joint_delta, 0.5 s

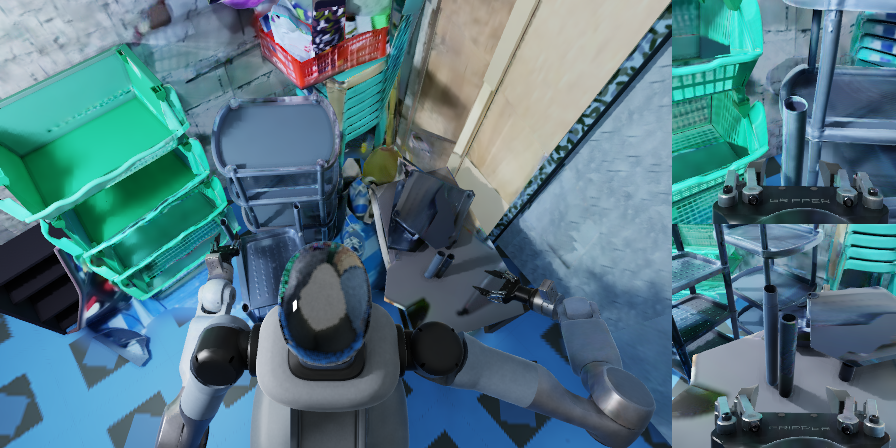R joints -145 19 78 83 57 24 -55, 296 -491 166, 54 61 -58, 75 -66 1, 69. L joints 88 -67 -39 -119 -32 25 -14, 460 360 160, 89 12 -43, 14 -99 1, 56. Camera -142 -14 1370, 47 0 -88, 1 -100 0

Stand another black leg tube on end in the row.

R500500500500500500500501 L463511524543496487494484
